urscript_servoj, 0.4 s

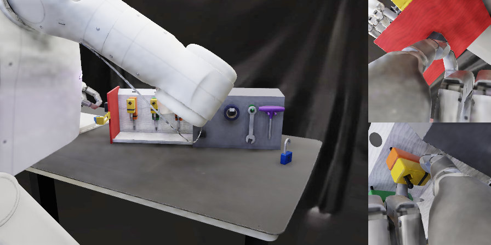R joints 37 -53 40 91 129 -37 -1, 516 -157 124, 94 20 -27, 19 -98 -6, 32, tips -45 -79 197, -41 -117 196, -23 -77 97, -3 -80 91, 15 -86 82. L joints 61 -61 -9 110 -67 -35 -13, 425 100 113, 22 -76 -61, 94 33 -7, 0, tips -35 95 189, -36 99 189, -20 77 100, 0 78 93, 19 82 85. Camera -416 -695 397, 84 46 -29, 48 -87 0
servoj([0.6535, -0.9241, 0.7012, 1.5936, 2.2468, -0.6484, -0.0163]) # right
rq_move(168) # right
set_thumb([-0.045, -0.079, 0.197]) # right
set_index([-0.041, -0.117, 0.196]) # right
set_middle([-0.023, -0.077, 0.097]) # right
set_ring([-0.003, -0.080, 0.091]) # right
set_little([0.015, -0.086, 0.082]) # right
servoj([1.0577, -1.0679, -0.1509, 1.9119, -1.1734, -0.6140, -0.2286]) # left
rq_move(255) # left
set_thumb([-0.035, 0.095, 0.189]) # left
set_index([-0.036, 0.099, 0.189]) # left
set_middle([-0.020, 0.077, 0.100]) # left
set_ring([0.000, 0.078, 0.093]) # left
set_little([0.019, 0.082, 0.085]) # left

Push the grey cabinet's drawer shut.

servoj([0.6248, -0.9618, 0.7071, 1.6331, 2.2496, -0.6340, -0.0298]) # right
rq_move(159) # right
set_thumb([-0.044, -0.080, 0.197]) # right
set_index([-0.041, -0.117, 0.195]) # right
set_middle([-0.023, -0.077, 0.098]) # right
set_little([0.015, -0.087, 0.082]) # right
